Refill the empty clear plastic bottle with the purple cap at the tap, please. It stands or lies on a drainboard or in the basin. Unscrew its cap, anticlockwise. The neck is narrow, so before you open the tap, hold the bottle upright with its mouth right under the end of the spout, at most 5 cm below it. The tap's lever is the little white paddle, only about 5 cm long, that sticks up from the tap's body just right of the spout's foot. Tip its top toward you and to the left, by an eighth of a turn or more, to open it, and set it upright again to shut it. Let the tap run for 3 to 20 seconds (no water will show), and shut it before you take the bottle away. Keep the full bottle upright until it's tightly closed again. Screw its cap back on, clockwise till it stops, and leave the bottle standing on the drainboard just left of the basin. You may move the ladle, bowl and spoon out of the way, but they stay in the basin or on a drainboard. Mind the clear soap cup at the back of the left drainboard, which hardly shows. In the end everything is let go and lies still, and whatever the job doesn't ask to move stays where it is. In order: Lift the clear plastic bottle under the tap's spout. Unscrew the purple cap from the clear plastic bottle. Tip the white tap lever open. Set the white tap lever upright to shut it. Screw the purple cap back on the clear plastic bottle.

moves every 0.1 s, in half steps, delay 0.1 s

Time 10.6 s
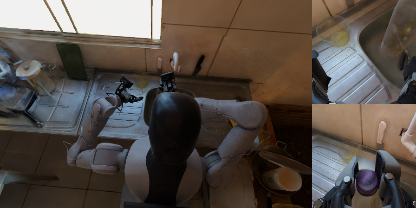C562 R517703402466518592594502534027e598647316 L477726393562539568574502433120e401745299

R546474463500494500490 L576494486507502493500
R551468471500494500490 L576494484507502493500
R553464478502494502490 L576496482507504491500
R553460492502494502490 L576498482509502491500
R554456506502492500490 L577500478509500491500
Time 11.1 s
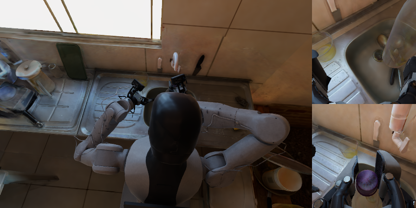C562 R529697395459519589591503541027e611646301 L495724391563530571574502433120e408750303

R553454514502492500490 L575500476509502489500
R554452518502494500490 L575500476509502489500
R554452520502494502490 L575502476509500489500e551532496
R554452522504494502490 L577500474509500489500e553532494
R534470516 L575504474508500487500
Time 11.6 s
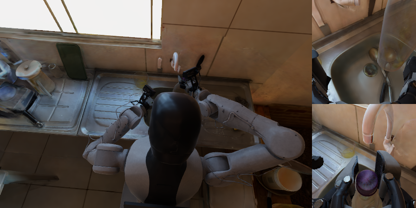C562 R541687399451519585587502549027e619648290 L513723386564516575576503435120e418756303

R513486508 L575506476507500489500
R500496500 L569508477507500491500
R500496500 L546506485505502492500
R500496500 L536506488503502494500
R500496500 L533504492504498496500
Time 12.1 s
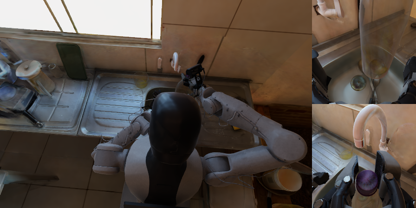C562 R543686400452518586587502549027e621649288 L526723382565506576576501435120e427761302

L535504490502500496500
L529504491502500496500
L523504494502500496500
L521504494
L515504496500500498500
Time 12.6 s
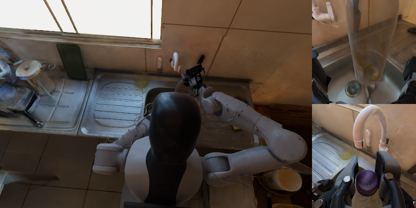C562 R543685400452518586587502549026e621649288 L533724380565501576576501435120e432762301

L512502497502500498500e515506490
L512504497e515506490
L512506497500498498500
L512504497
L508504497
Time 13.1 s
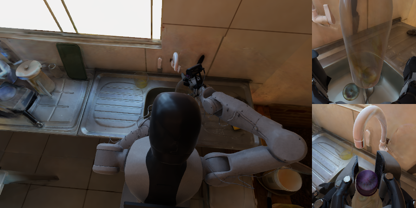C562 R543685400452518586587502549026e621649288 L536724380564499577577501436120e435763300

L504502498
L502502500
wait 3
L519502524
L537502546
L540500553
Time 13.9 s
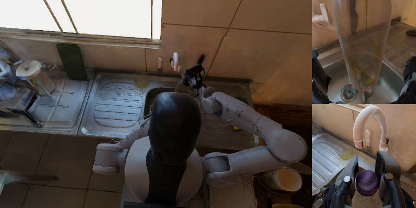C562 R543685400452518586587502549026e621649288 L540724383564500577577500436120e439763303

L524498535
L521498528
L521500528
L519500528
L515500524
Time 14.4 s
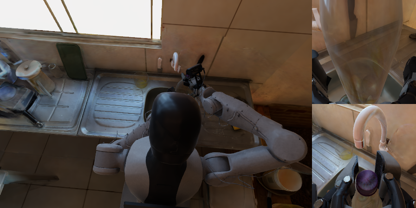C562 R543685400452518586587502549026e621649288 L546724391564500577577500436120e446763309

L512498519500500498500
L510498515
L506500515
L507498513
L507498513
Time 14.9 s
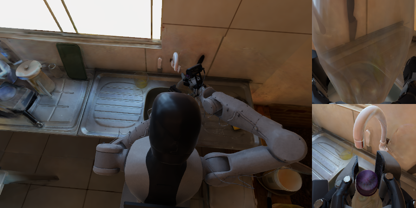C562 R543685400452518586587502549026e621649288 L549724395564499577577500436120e449762311

L507498511
L505500511
L501500506
hold
hold
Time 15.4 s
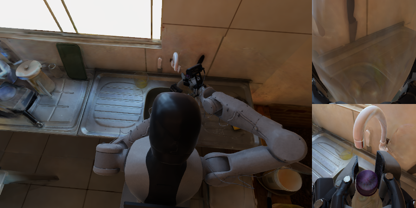C562 R543685400452518586587502549026e621649288 L550725396564499577577500436120e450761312

hold
L496498500500500500460
L494498497500500500460
L494498497500500500460
L496500500500500500460
L498500500500500500460
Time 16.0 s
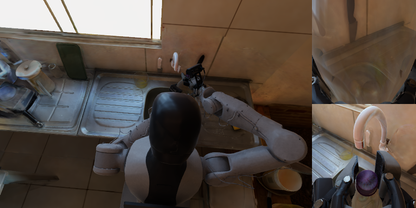C562 R543685400452518586587502549026e621649288 L550724396564499577577500436111e449761312

L498500500500500500460
hold
hold
R496500498500484500490 L500500498500518498490
R491500493500466500490 L504500496500534500490
R493500493498460502490 L502500498502538502490
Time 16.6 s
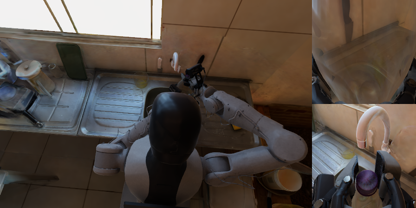C562 R541685399442518579581502559027e622651289 L550724395574499568568499426109e446760314

R493502493498460502490 L502500500502538502460
R493502493498460500490 L502502500502540500460
R495504493498462500490 L502502500502540502460
R496502496500462500490e508526539 L500502502502538502490
R496500496500460500490e505528545 L500502502502538502490
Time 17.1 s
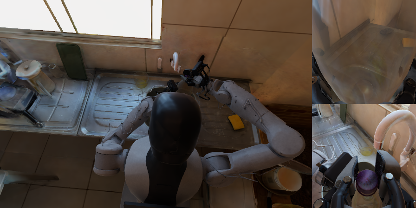C562 R539685396414518548550502587026e625656296 L552724393595498532532500405108e439754323

R496498496498462500490 L500502502500538502490
R496498496500462500490 L498502504500538502490e507470545
R497498494500460500490 L498500504502538500490e511464547
R498498496498462500490 L500500504500536500490
R500500496500462500490e544728595 L500500504500536502490
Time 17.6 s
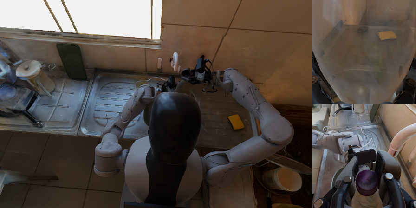C562 R537684393404520519520502598026e624666308 L552724391600498500500500400107e439747333

R505496491499458506490e503792621 L502500500500538502490
R515488492499468506490e485738597 L506500503500522502490
R536482498499478510490e482690570 L505498511e487464527
R548480503499488512490e483644544 L501498506e480474516
R546480507499496512490e485596527 L499504506500498502460
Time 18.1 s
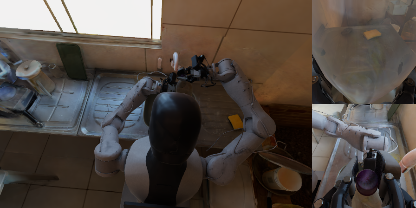C562 R534682391402522501501502600027e625691322 L552724391598498483483501401105e440737342

R527482507497500508490e491546511 L500506502500500502460
R506488503 L500502498500502500460
R500488502 L500498500500500498460e485480510
R498490500 L500498502500500500460e480474514
R500494500e495512506 L498504500502502502460
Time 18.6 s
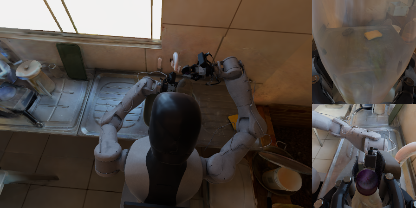C562 R538678392402519501501503600027e623701325 L552724391598499483483500402103e438735343

R500498500e495514506 L500502500
hold
R498504502
hold
hold
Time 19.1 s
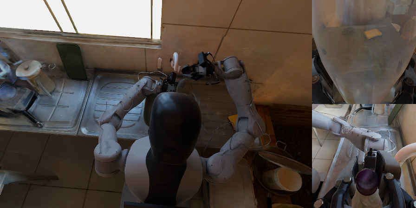C562 R537678392402519501501503600027e623702325 L552724391598499482482501402102e437734344

hold
hold
hold
hold
R523514515498512500490 L495510506500496500490
R545530529494524497490 L489520513500494500490
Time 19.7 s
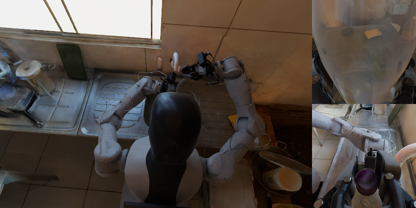C562 R538679393402519504504503600027e624703324 L552725392599499483483501401102e436734344

R546528525494522497490 L489518511500494500490
R544528523494520497490 L488516515500494500490e482492500
R549532528492524497490e519522474 L486516517500492500490e478488502
R544528525494522497490e514522479 L487522513500494502490
R542526523494520497490 L487520511500494500490
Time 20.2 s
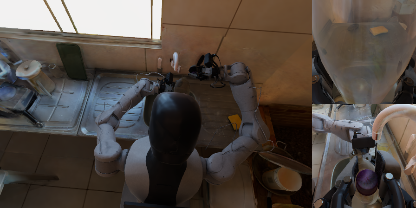C562 R551687401405523523526509596026e629706318 L548730396599499490490500401102e433733343

R547530527494524497490 L486520515500494500490
R542526525494520497490 L486514515500494500490e482488502
R542528523494520497490 L486512517500492500490e478486502
R549532530494524495490 L482520518502490502490
R544528523494520495490 L487514513500494502490
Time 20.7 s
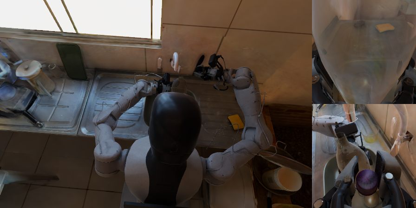C562 R563694408413527541545513588026e632708312 L545734400600499497497501400102e429733342

R542528523494520497490 L487512513500494500490
R547534529492526497490 L484512520500490500490
R542532525492522497490 L484510518500490500490e482490500
R517514508459522524490 L484508516500490500490e480486500
R502504500424530550490 L482510518500490500490
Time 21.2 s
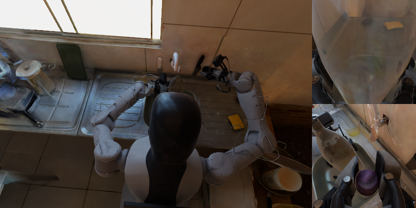C562 R572700414421531553561529573026e635709308 L541737405600499505505500400102e426733341

R500504498411532555490 L477512522500488500490
R500500498413532555490 L477512524500488500490
R498496498415532557490 L486504515500492500490
R498498498413532559490 L498500504
R500500500413534557490 L500498496
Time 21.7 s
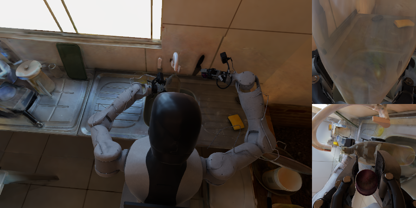C562 R572701413420532551537593500026e634710309 L537739409599499513513500401102e423732340

R500500500413534557490 L500498498
R498498498415532557490 Le495488506
R496500498413532557490e505494494 Le495486508
R496500500413532557490e514464485
R502504498398538563490e518448480
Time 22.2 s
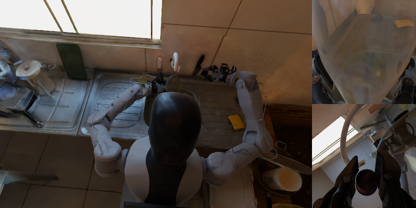C562 R571700413419529551486575435026e633711310 L537739409599499513513500401102e422731341

R485524512413534543490e506454501
R463544524425530522490e491460523
R446558534439522505490e479464544
R455542521464510496490e480474536
R461526522483506490490
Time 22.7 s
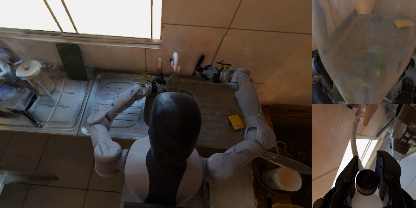C562 R563708418424541550463536414026e632704314 L537739409599499513513500401102e422731341

R464526536485510488490
R450532535483506490490 Le497488506
R467520525489504493490 Le495486508
R477516522491506493490
R477516522491506493490
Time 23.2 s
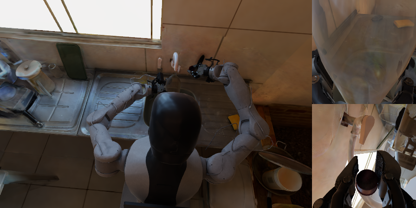C562 R556714426432553550459529413026e625701323 L537739409599499513513500401102e422729341

R474516517492504495490
R480512516494504495490
R487510513494502495490
R489508509494502497490
R491506507
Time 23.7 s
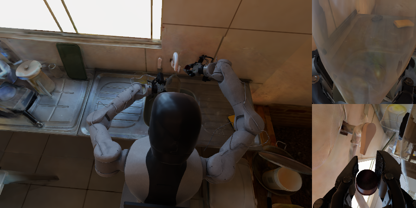C562 R551717429435559548458526413026e620700328 L537739409599499513513500401102e422729342

R493506507496502498490e487512513
R493506507e485514512
R489506507498502500490 Le497488506
R493508507496502498490 Le497488506
R496504504
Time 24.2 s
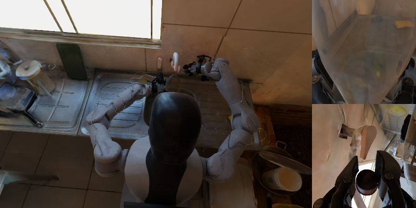C562 R549719431437561548457524413026e618701330 L537739409599499513513500401102e421728342

hold
hold
hold
R493498505
R487500509
R485502512
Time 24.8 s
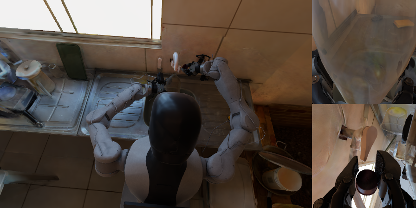C562 R547719432437561547458524413026e616701332 L537739409599499513513500401102e421728342

R487502513
R485500512
R485500512e480514514
R485502512e478518514
R483506512
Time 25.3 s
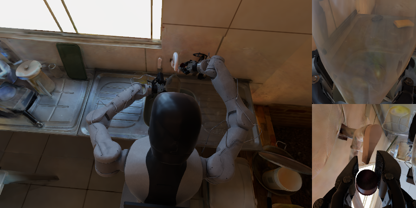C562 R544719435437561548457524413026e612702334 L537739409599499513513500401102e421727342

R491506507
R490502497
R487502492
R483504488
R487504491
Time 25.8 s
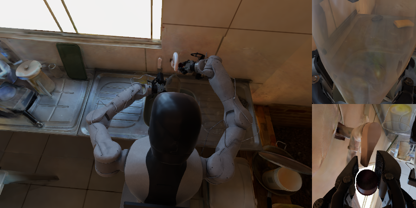C562 R541720435437561548457524413026e610704335 L537739409599499513513500401102e421727342

R487508491e496520500
R487510489e496524500
R481510488
R483512488
R487512491
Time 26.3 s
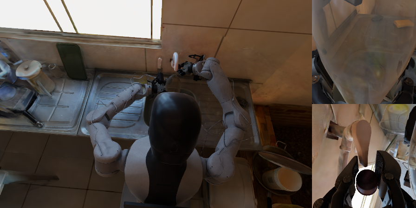C562 R538721433437561548457524413026e610707335 L537739409599499513513500401102e421727342

R487512491
R493510493
R493510493
R493512493e496520500
R493514493e494524499
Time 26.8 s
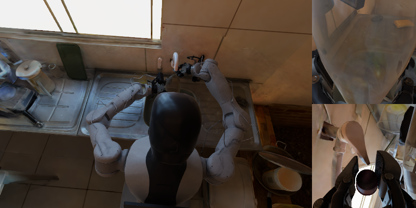C562 R536722431437561548457524413026e610708335 L537739409599499513513500401102e421727342

R492514495
R494510495
R496506498
R498504498
R498504498
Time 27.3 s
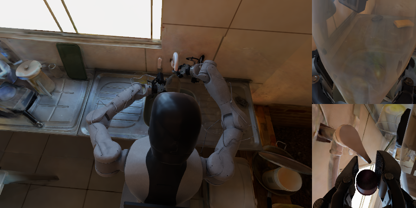C562 R535724431437561548457524413026e610710335 L537739409599499513513500401102e421727342

R498504498
R498504498
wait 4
R502494502
R506488503
R506488503
R504488504
R502492504
R502492504
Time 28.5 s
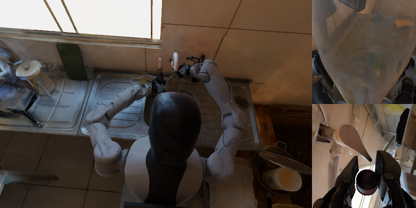C562 R535723431437562547458524412026e609710335 L537739409599499513513500401102e421727342

R504492502
R504492502
R502492502
R502494502
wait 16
R504494502
R508488505
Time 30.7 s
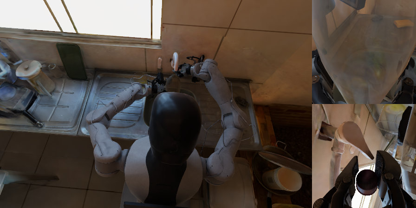C562 R536722431437561547458524413026e609709335 L537739409599499513513500401102e421727342

R511486507
R513488509
R511492507
R513494508
R515494510e491504505
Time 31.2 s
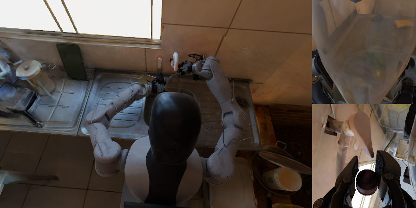C562 R538718433436561547458524413026e609708336 L537739409599499513513500401102e421727342

R517496510e489506505
R515500510
R515502510
R517502510
R515504508
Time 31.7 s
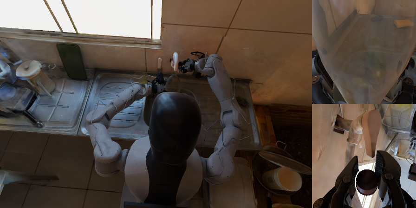C562 R541716435436561548458524413026e607707337 L537739409599499513513500401102e421727342

R513506506
R513506508
R513506508
R513506508
R509508505
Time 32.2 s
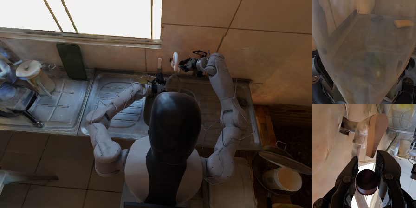C562 R543716436436561547458524412026e607706337 L537739409599499513513500401102e421727342

R509508505
R500500500500500500490
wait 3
R505504494
R509508487498504498490
R531506471500502500490
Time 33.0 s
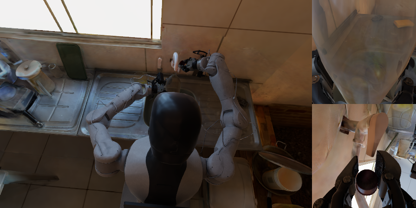C562 R544715436437561548457524413026e609707335 L537739409599499513513500401102e421727342

R547500455504496502490
R551498459506498503490
R545488461509494505490 L507496491500506500490
R543478458515490510490 L514492483500510500490
R544478465515494510490 L514494483500508500490
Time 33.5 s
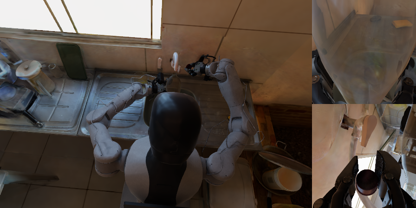C562 R555711426431553550460529413026e620711326 L538737408600498509509500400102e422727343

R542482462515492510490 L512498483500508500490
R545478459517490512490 L514498479500510502490
R546482467513494509490 L514496483500510502490e507484511
R544482465513494509490 L514494481500510500490e507482513
R543476458517490512490e536496450 L514494479500510500490
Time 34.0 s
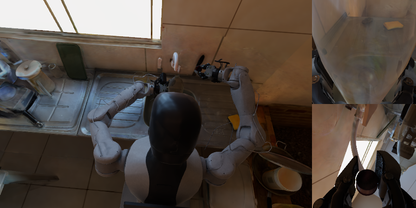C562 R566703417423537551462538415026e629713316 L541736403600498502502500400102e424725345

R544480465513492509490e531492453 L514494481500508502490
R524500483543482477490 L516490482500510502490
R505506494576470448490 L519484474500514500490
R499512492598460430490e511462487 L521480472500512500490
R497514488614452418490e509466491 L519480474500512502490
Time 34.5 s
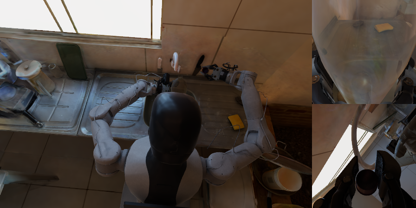C562 R572699415421528554476567430026e634709308 L546732398600498492492500400102e426722347

R494520481625444405490e509466491 L519476472502512502490e508474515
R493528473634438394490e507470493 L519474476502510500490e506472515
R492536467635436388490e505476494 L517472478502510500490
R494544467631438386490 L515472477500510502490
R497542475622444397490 L510484485
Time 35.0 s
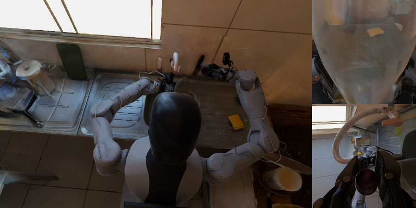C562 R572697416421527555540591512026e636704307 L550725392599499483483500401102e428718349

R500530486610452412490 L503496492
R501516494601460427490 L500504496
R500506498589466439490
R478488481551470471490 Le498484504
R458468465518472498490 Le497480506
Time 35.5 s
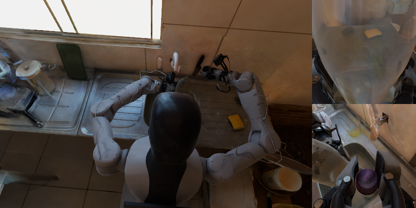C562 R571699413419531551557516581026e636703307 L551724391598499482482500402102e429717350

R459466469508478503490
R461468470508480503490
R456464463509476505490
R459468467508478505490
R459468467508478505490
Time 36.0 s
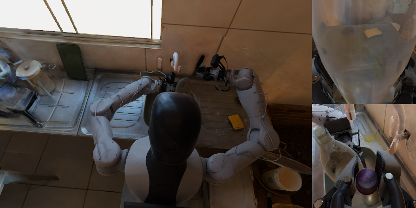C562 R560690404410525535538511592026e634702310 L551724391598499482482500402102e428715351

R456464463508476505490 Le500482504
R461468470506480503490 Le499480506
R459470469508480503490
R457468467508478505490
R459472469506478505490
